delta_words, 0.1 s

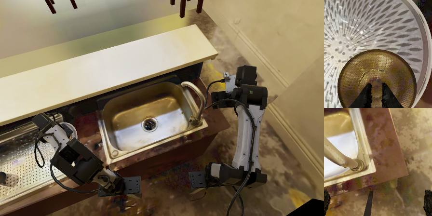R 257 655 407, -2 88 47, 100 -2 8, 94. L -527 862 322, -35 91 24, 61 2 80, 13. Camera 963, -1 87 49, 100 2 0

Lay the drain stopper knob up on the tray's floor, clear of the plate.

R right 0 tipaway 0 L left 100 up 34 near 20 tipaway 5 ccw 10 tipleft 7 close 13
